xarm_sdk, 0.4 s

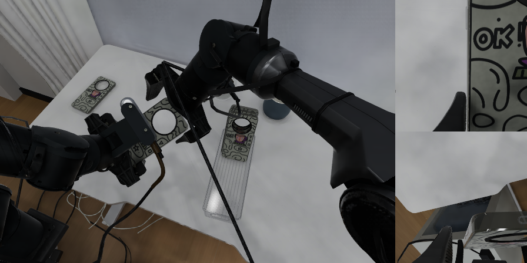R 280 117 306, -7 48 -87, -49 -78 -39, 98. L 215 181 256, 56 5 -82, -50 -77 -39, 80. Camera 19 -41 713, 51 19 -84, 34 -94 0
right.set_servo_cartesian([279.9, 116.7, 306.5, -155.8, 16.9, -25.0])
right.set_gripper_position(846)
left.set_servo_cartesian([215.1, 180.5, 256.4, -154.4, -24.1, -44.1])
left.set_gripper_position(690)

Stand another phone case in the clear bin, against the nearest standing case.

right.set_servo_cartesian([281.6, 116.4, 304.5, -155.2, 16.9, -25.1])
right.set_gripper_position(603)
left.set_servo_cartesian([215.2, 180.9, 256.5, -154.5, -24.1, -44.0])
left.set_gripper_position(600)
